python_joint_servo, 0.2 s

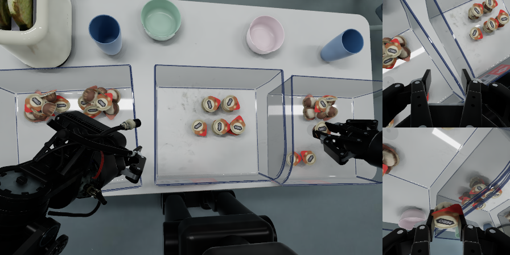R joints 77 -68 -4 118 -74 34 -11, 325 -211 190, 36 36 -86, -54 83 12, 33. L joints -92 75 21 -115 70 -41 2, 303 247 196, 24 -33 -91, -49 -85 18, 50. Camera 302 195 709, 7 -16 -98, -3 -99 16
right.servo_j([1.337, -1.192, -0.077, 2.055, -1.290, 0.585, -0.199])
right.gripper.move(0.033)
left.servo_j([-1.604, 1.309, 0.360, -2.002, 1.223, -0.710, 0.042])
left.gripper.move(0.050)

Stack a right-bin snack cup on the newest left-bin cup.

right.servo_j([1.330, -0.990, 0.060, 1.997, -1.297, 0.686, -0.214])
right.gripper.move(0.023)
left.servo_j([-1.503, 1.439, 0.438, -1.985, 1.349, -0.591, -0.055])
